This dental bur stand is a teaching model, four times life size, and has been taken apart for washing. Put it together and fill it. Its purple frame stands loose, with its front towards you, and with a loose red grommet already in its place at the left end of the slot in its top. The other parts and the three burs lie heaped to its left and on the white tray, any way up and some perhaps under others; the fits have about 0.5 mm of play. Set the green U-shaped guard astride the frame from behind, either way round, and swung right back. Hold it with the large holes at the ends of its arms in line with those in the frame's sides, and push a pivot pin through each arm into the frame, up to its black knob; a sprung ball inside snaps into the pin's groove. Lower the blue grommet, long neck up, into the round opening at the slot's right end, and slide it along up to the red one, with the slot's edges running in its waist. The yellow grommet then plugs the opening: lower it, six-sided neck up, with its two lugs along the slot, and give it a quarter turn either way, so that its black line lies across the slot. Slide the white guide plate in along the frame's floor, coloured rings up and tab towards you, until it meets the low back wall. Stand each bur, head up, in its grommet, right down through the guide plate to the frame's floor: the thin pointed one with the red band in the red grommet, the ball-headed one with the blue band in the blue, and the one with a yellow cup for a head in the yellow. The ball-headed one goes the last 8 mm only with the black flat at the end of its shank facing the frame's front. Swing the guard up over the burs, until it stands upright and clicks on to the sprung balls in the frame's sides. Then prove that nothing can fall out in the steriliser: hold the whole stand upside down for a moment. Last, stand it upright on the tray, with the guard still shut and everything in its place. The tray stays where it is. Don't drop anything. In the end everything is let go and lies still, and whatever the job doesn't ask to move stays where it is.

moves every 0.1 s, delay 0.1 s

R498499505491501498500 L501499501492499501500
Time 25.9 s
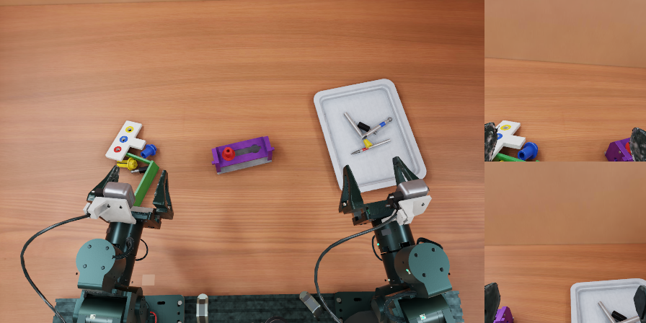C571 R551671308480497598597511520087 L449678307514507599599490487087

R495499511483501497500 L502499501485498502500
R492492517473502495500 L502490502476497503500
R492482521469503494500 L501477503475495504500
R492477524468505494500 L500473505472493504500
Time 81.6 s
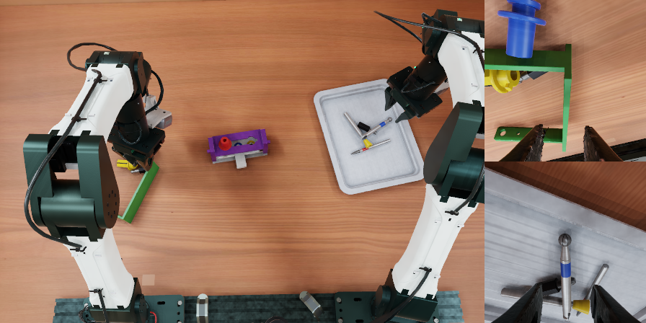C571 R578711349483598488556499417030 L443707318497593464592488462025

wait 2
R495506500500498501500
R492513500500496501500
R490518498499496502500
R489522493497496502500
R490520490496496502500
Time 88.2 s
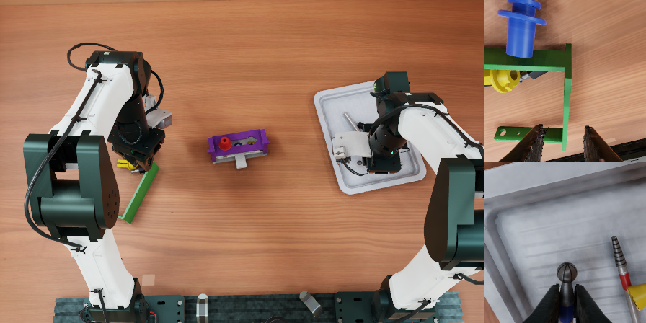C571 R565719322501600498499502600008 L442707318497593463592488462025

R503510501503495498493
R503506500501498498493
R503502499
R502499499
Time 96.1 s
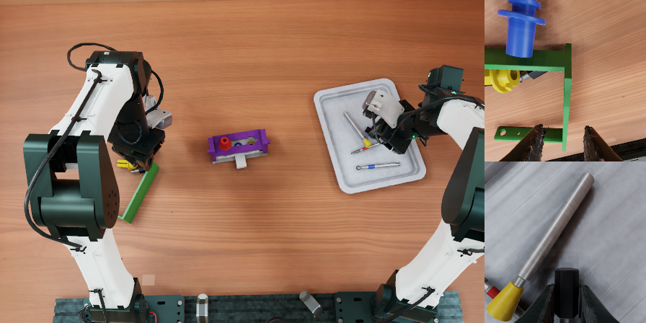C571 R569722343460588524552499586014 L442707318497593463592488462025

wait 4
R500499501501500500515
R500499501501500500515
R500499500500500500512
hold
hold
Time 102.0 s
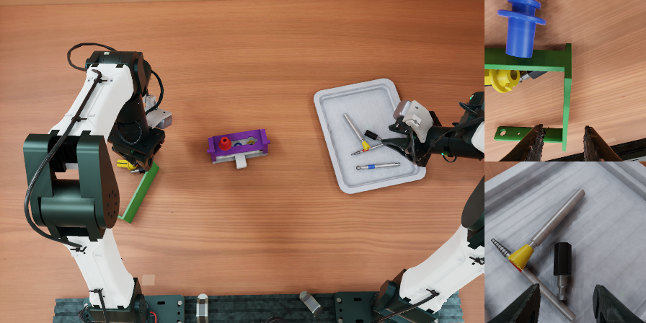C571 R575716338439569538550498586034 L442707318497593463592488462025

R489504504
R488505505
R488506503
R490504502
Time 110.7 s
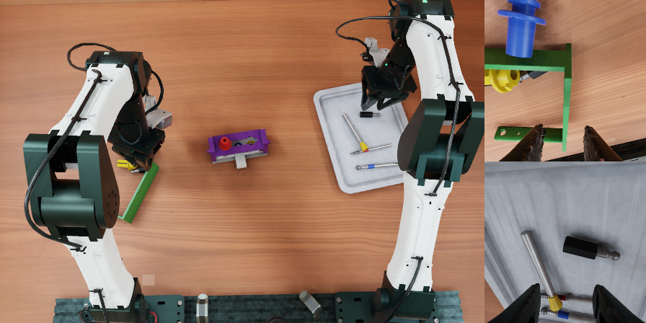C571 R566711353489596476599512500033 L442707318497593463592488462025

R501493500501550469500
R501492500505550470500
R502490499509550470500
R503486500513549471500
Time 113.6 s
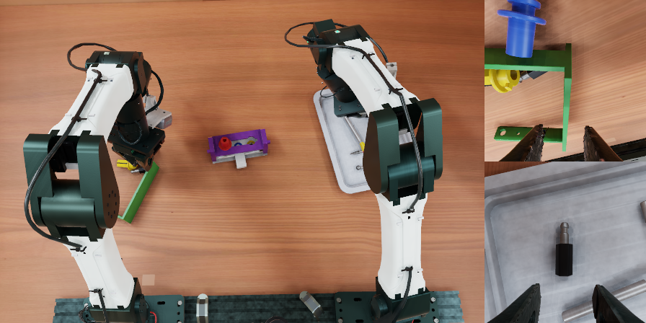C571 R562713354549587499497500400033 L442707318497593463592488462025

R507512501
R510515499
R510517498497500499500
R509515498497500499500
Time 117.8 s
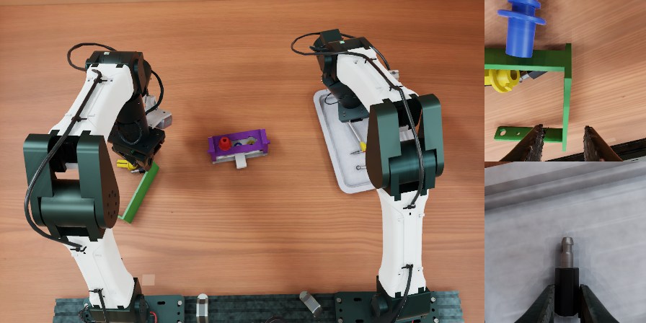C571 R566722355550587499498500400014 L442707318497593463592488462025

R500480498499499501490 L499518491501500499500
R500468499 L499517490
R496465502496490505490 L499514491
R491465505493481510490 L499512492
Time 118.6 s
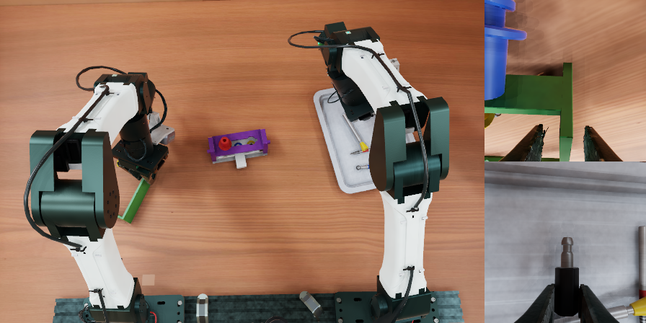C571 R564716351542590492525480405014 L442719313497593463592488462025

R484477495485455520490
R483477494486454521490
R483478492488453521490
R483479492490452522490
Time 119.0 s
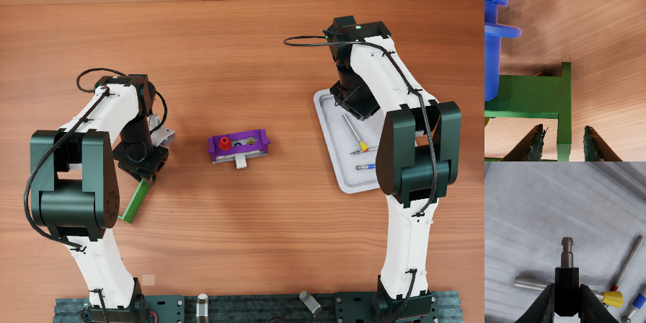C571 R561713349529595489565472429014 L442719313497593463592488462025

R483479490491451522490 L500498500
R483480489493451522490 L500497501
R483482488495450522490 L500497501
R482481489497450523490 L500498501
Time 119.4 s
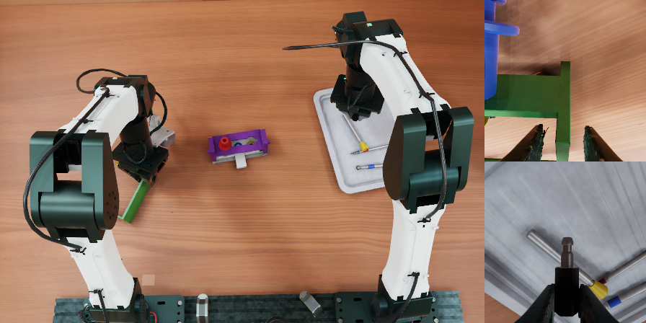C571 R557710346515598488593482469014 L442719313497593464592488462025

R482481490499450523490
R481480490502450523490
R481481489504450523490
R481480489506450524490
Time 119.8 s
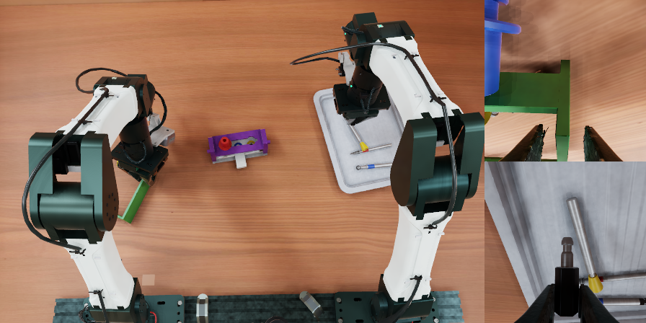C571 R554707342502599487599500516014 L442719313497593464591488461025

R480480491508450524490
R480480491510450524490
R479480491513450524490
R479479491515451524490
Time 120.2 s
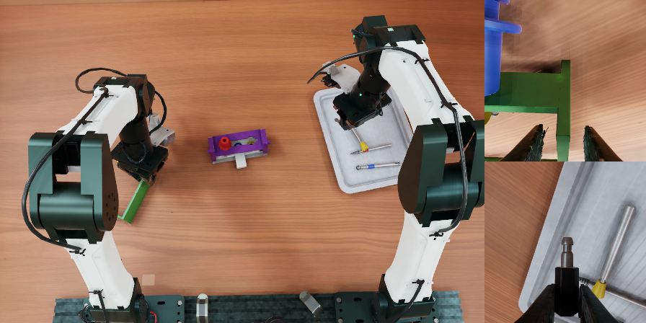C571 R550705339488598486579518559014 L442719313497593464592488461025

R480478491517451524490
R480478491518452524490
R480479491520453524490
R479479491522454524490
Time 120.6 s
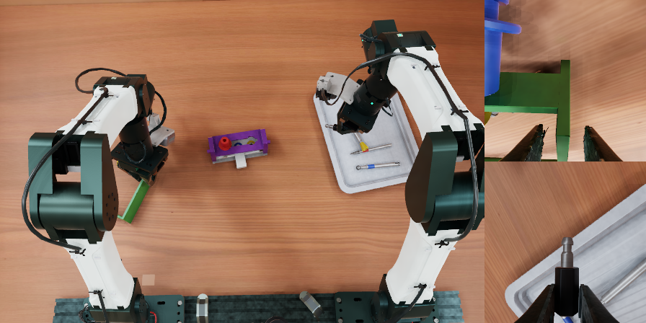C571 R547703336474596488540522589014 L442719313497593464592488462025

R480480492521459522490
R481480493521464520490
R484481495518472517490
R487482495515478515490
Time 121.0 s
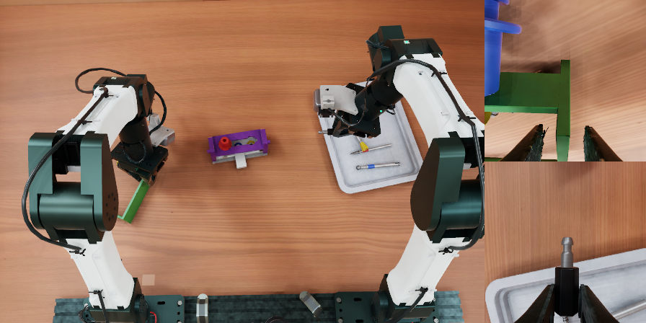C571 R544701334461592490500511599014 L442719313497593464592488462025

R489483497511486512490
R491485498508492509490
R492486499506496507490
R493486499505498506490
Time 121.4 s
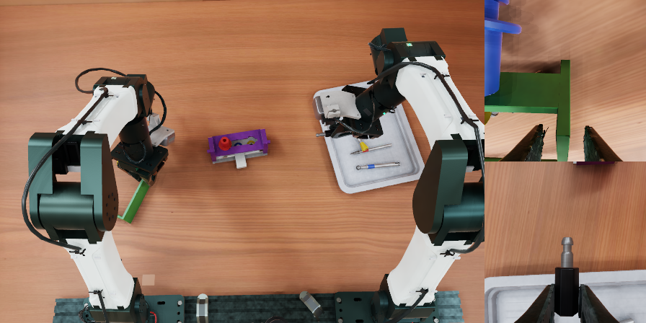C571 R542700333456590490486504599014 L442719313497593464592488462025

R493486499504498506490
R494486499504499506490
R495488499503499505490
R497493499501500503490
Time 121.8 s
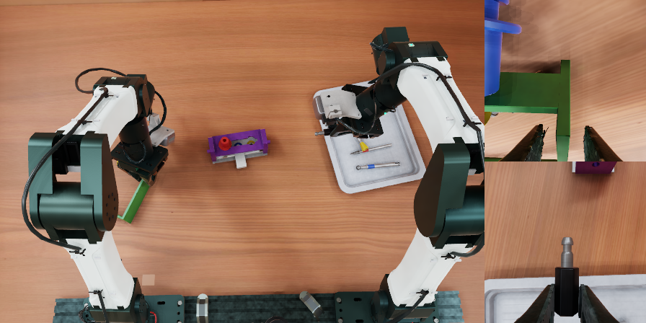C571 R541698333454588493484500599014 L442719313497593464592488462025

R498498499
hold
hold
hold
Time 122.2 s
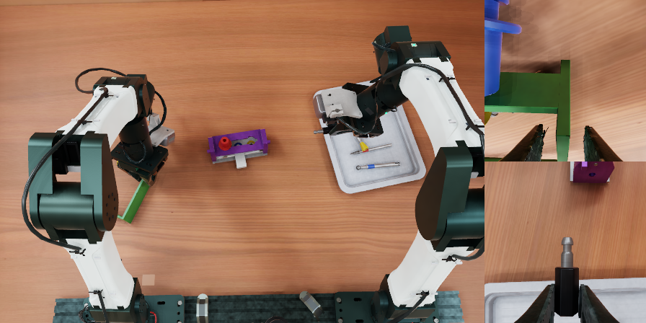C571 R540697333452587494484498599014 L442719313497593464592488462025

hold
L500500500500500500475
L500500500500500500475
L500500500500500500493
hold
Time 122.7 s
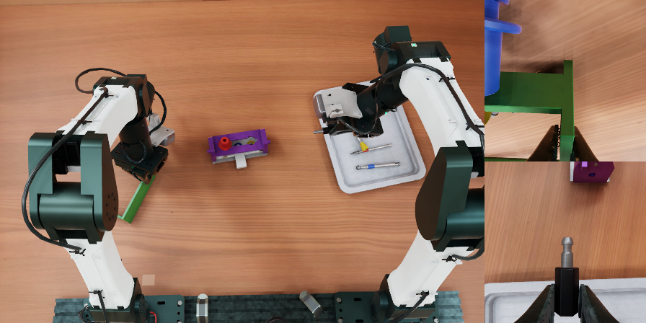C571 R540697333452587494484499599014 L442719313497593464592488462005

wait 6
L500496499
L500492499
L500480499
L500468501
L503458507502497500496
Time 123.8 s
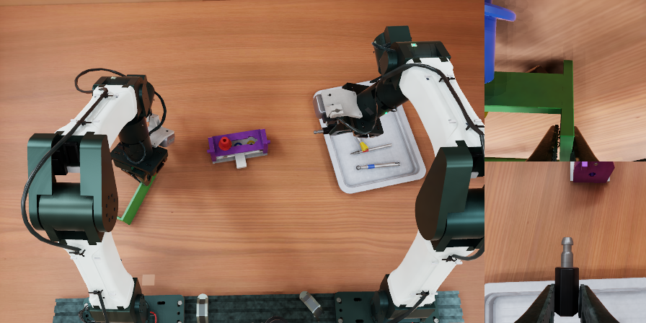C571 R540697333452587494484499599014 L442717311497592462592487462005

L506454516504493500496
L515463524504479501496
L523472531503467502496
L530481535501457503496
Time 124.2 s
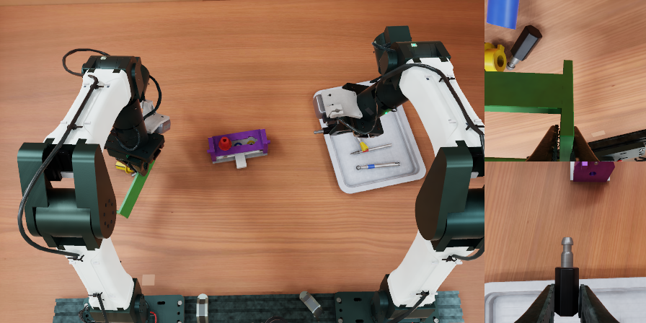C571 R541697333452587494484499599014 L444703315501593463595487471005

L533489534497451503496
L536494532495449502496
L537494532494448502496
L537495534495447502496
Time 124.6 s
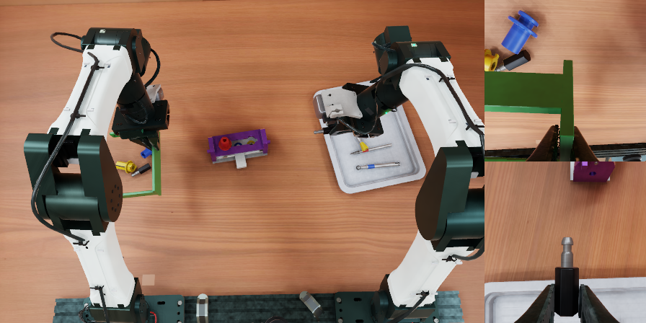C571 R541697333452587494484499599014 L452698327515594469598490515005

L537496535494446502496
L538498534494446501496
L538499534493446501496
L537501534493446501496
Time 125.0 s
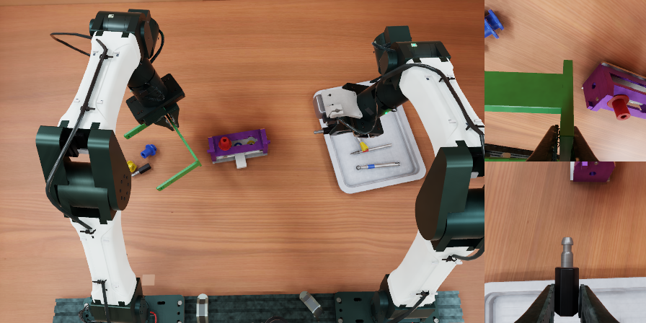C571 R541697333452587494484499599014 L462696339529594480574491566005

L537503534493446500496
L535505533492446500496
L534506532491446500496
L531508530491449500496
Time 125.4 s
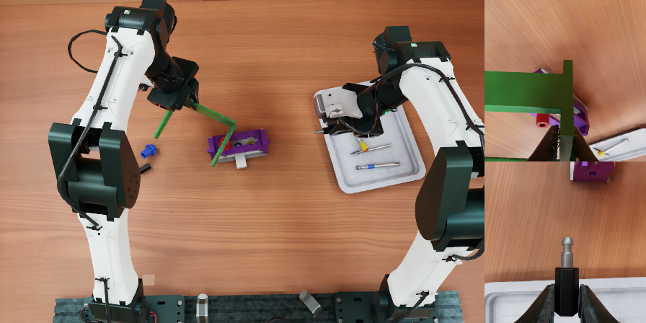C571 R541697333452587494484499599014 L471696350534594496533492594005

L529510528491453500496
L523516521492462500496
L517523517493470501496
L509528508493480502496
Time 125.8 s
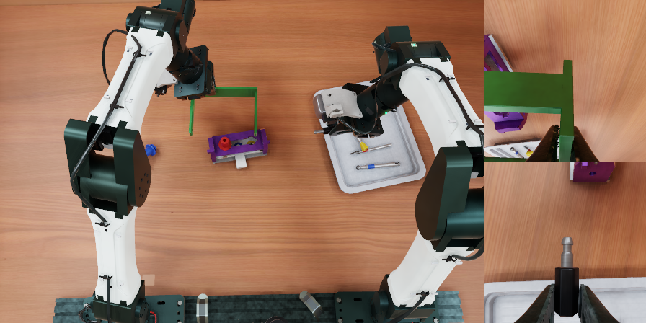C571 R541697333452587494484499599014 L479697357536593506498494600005

L504534500493488502496
L501531496493493502496
L501524494493496503496
L502516496495498502496
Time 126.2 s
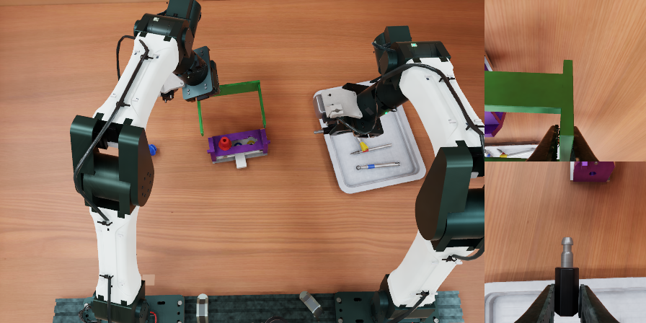C571 R541697333452587494484499599014 L479702359535593509486496599005

L502514497496498502496
L502514497496499502496
L502515497496499502496
L503513497497499502496
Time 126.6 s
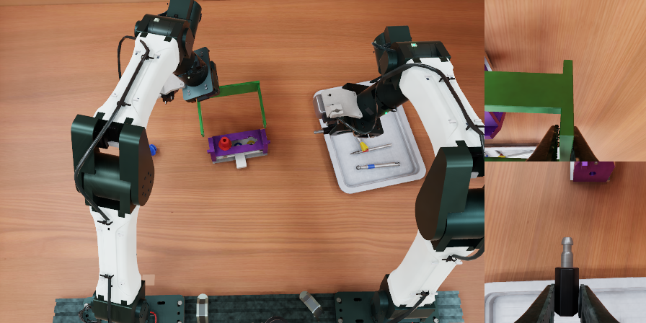C571 R541697333452587494484499599014 L479704359534594507484498599005

L502508498
L501503499
hold
hold
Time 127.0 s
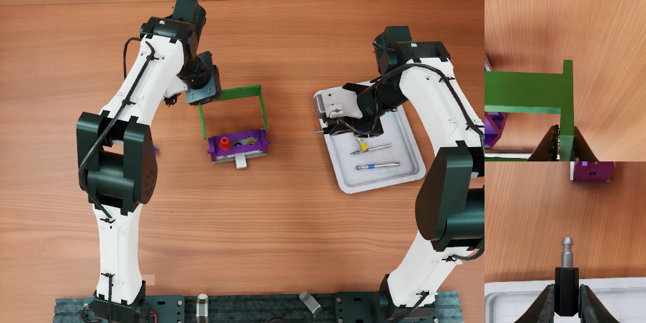C571 R541697333452587494484499599014 L480706358533594506484499599005

hold
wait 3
L499500499500499496496
L497502497501498493496
L499502495500498492496
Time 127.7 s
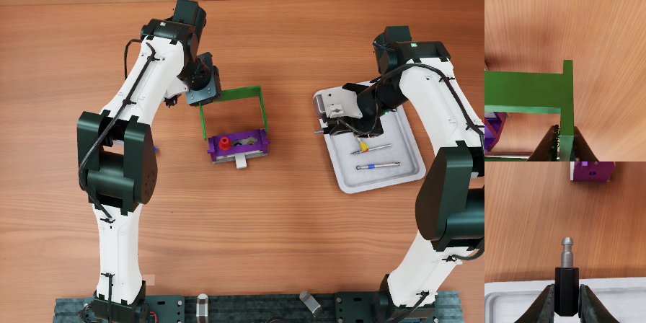C571 R541697333452587494484499599014 L480708358534594506484499599005

L498496496501498493496
L499490501503499495496
L502489501503500497496
L503489501503500498496
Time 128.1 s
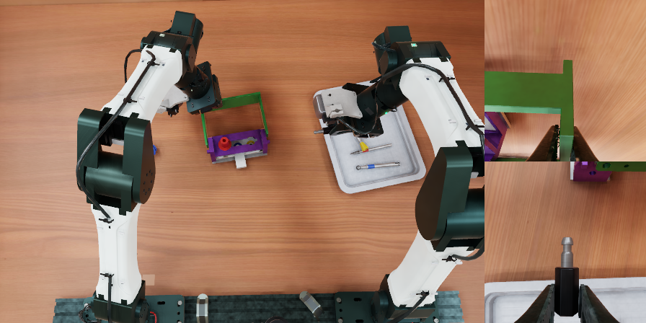C571 R541697333452587494484499599014 L480713357538592505482502598005

L504492501503500498496
L503494501502500500496
L503496501501500502496
L502498501501500504496
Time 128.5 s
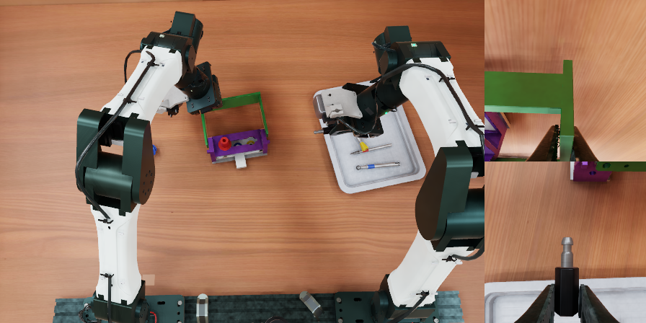C571 R541697333452587494484499599014 L480713357538592505482502598005

L502500501501500506496
L502505502501500507496
L503509502501500507496
L502508503501500504496
L502507502
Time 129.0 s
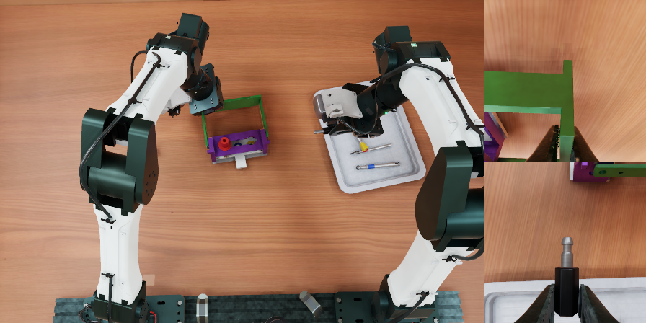C571 R541697333452587494484499599014 L481716356532595505482501598005

L502505500501500501496
L502505498
L503504494
L503503492
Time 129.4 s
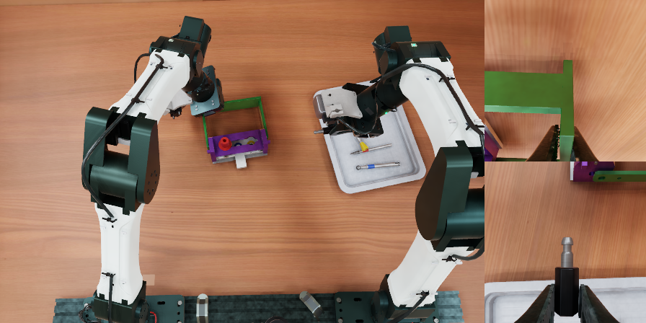C571 R541697333452587494484499599014 L480718357531595506482499598005

L503501490
L503499490
L502499490
L502499491
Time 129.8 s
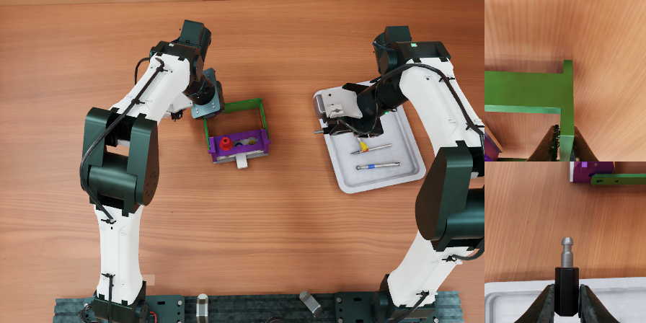C571 R541697333452587494484499599014 L481719356532594508481499598005

L502498491
L502498492
L502498492
L502498494
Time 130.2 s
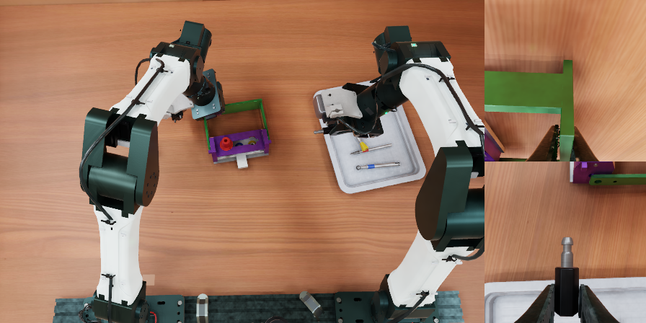C571 R541697333452587494484499599014 L481719356532594507481499598005

L501498495
L501498497
L500498498
L500499498
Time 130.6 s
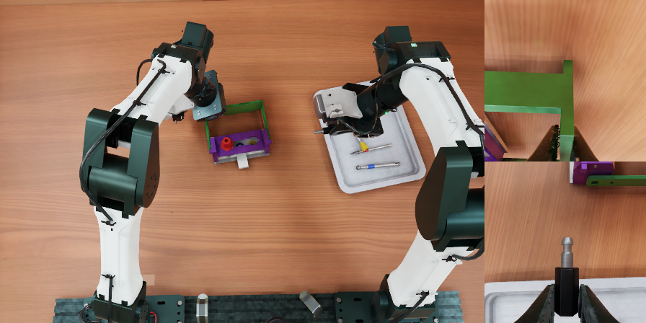C571 R541697333452587494484499599014 L482718355532595507482499598005

hold
hold
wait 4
R492510504
R484520508500499500490
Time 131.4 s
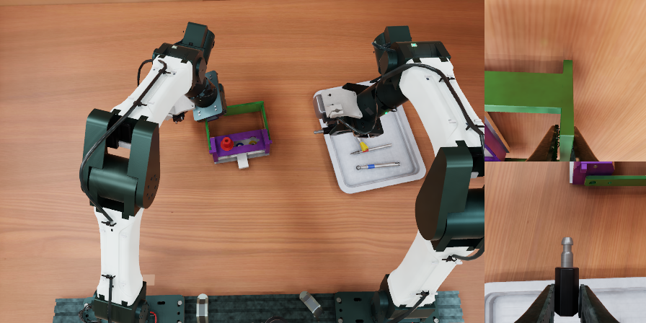C571 R541697334452587494485498599014 L482718354531595507482499598005

R478530509
R472537507496498501490
R478531503495499501490
R480528502496499501490
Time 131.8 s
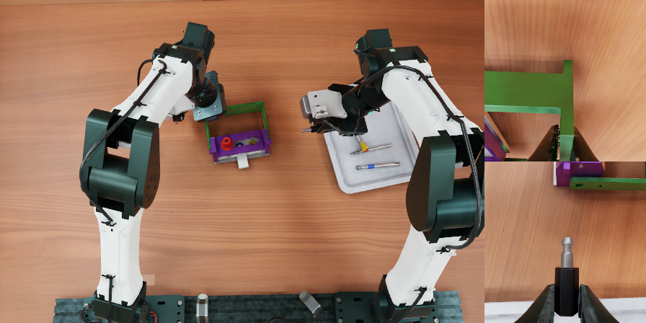C571 R535705338452588495483497598014 L482718354531595507482499598005

R480525502
R479524502
R484518498496500501490
R486515497496500501490
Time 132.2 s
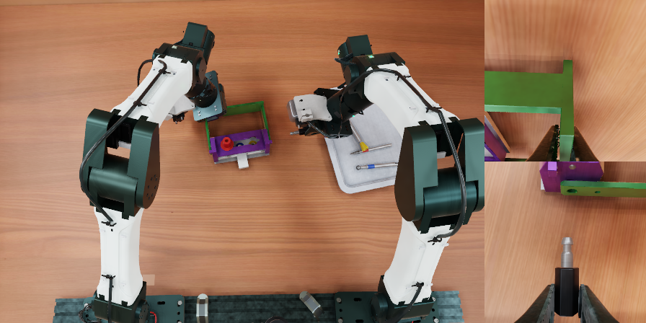C571 R530713339452588494482497598014 L482718354531595507482499598005

R486513498
R485513497
R486513496497500501490
R489510496
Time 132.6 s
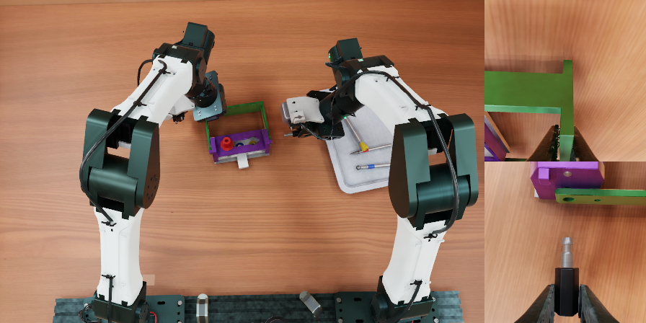C571 R526715340452588493482498598014 L482718354531595507482499598005

R490508496
R489508496
R487509495
R487509495
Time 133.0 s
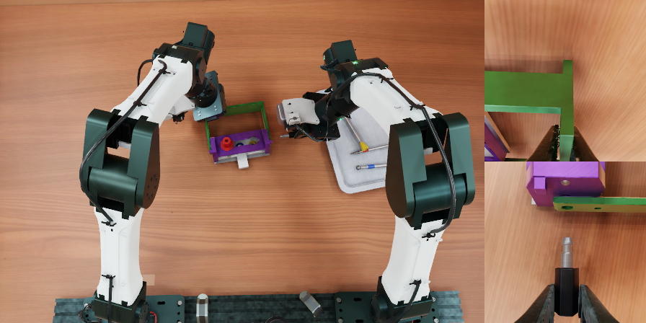C571 R524717340452588494483498598014 L482718354531595507482499598005

R490508495
R493507496
R495506497
R495506497
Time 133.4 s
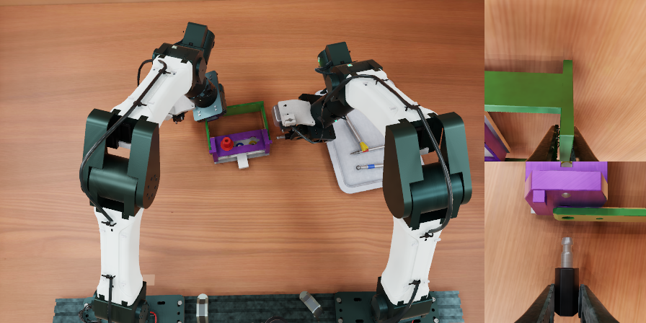C571 R523717339452588493483498598014 L482718354531595507482499598005

R495505497
R495505497
R495504497
R497502498
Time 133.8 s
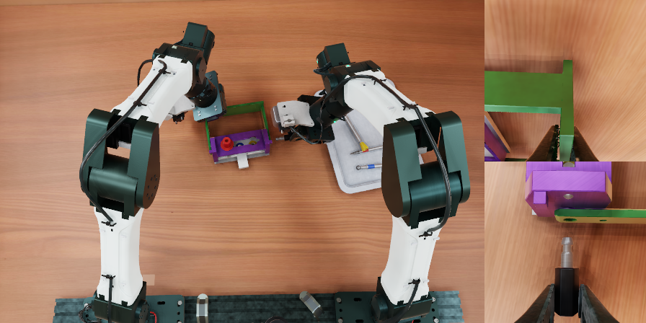C571 R522718338452587492482499598014 L482718354531595507482499598005

R498501499
hold
hold
hold
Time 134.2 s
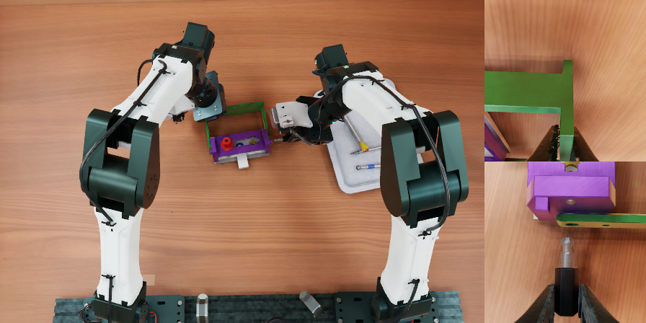C571 R521719338452587491482500598014 L482718354531595507482499598005

hold
R497497500500499500490 L500497499
R495495500 L500494498
R495495500 L500494498
R497495503 L501494500
R499495504 L501494501
R500495504 L501494502
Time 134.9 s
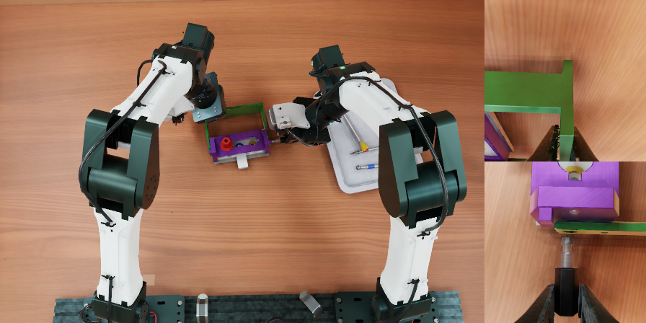C571 R520719337452587491481500598014 L482718353531595505482500598005

R500495504 L501494502
R500495504 L501494502
R500495504 L501494502
R500495504 L502495503
R500496504 L502495503
R500497503 L502496503
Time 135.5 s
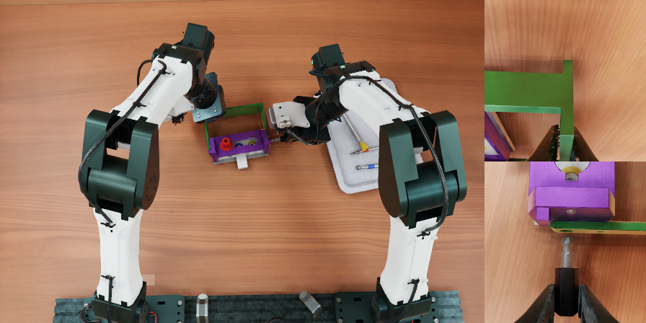C571 R520718338452587491481500598014 L482718353531595506482500598005

R500498502 L502496502
L502496502
L501496502
L501497502
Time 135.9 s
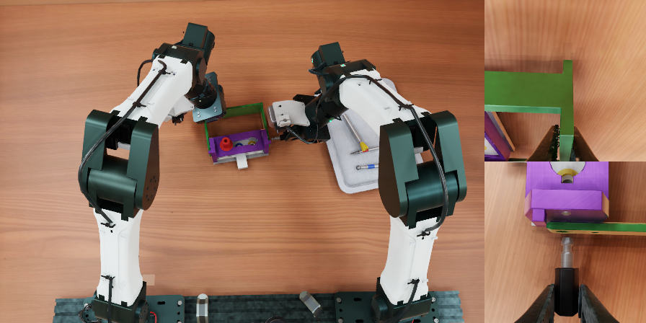C571 R520718339451587492481499598014 L481718353530595506482500598005

L501497502
L501497502
L501497501
L501497502
L501497501
L501498501
L501498501
hold
hold
L502499501
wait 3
R499501499 L499500502
R499502499 L497500504500499500496
R499502499 L498500503
R499502498 L499500504
R499502498 L499501503
R499502498 L499501503
R499502497 L499501503
R499502497 L499501503
R499502497 L499501503
R499502497 L499502502
